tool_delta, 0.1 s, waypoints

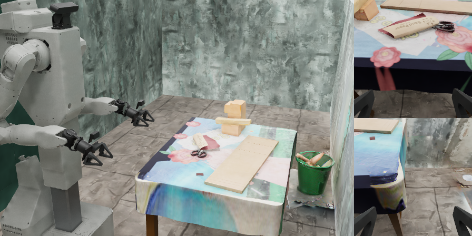R -329 789 1598, 87 36 -34, -37 0 -93, 89. L -157 787 2079, 88 36 -30, -32 -1 -95, 89. Base. Head 0 24. Camera 883, 0 34 94, 100 0 0

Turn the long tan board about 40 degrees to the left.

R500500500500499500500 L500500500500500500500 B518507500
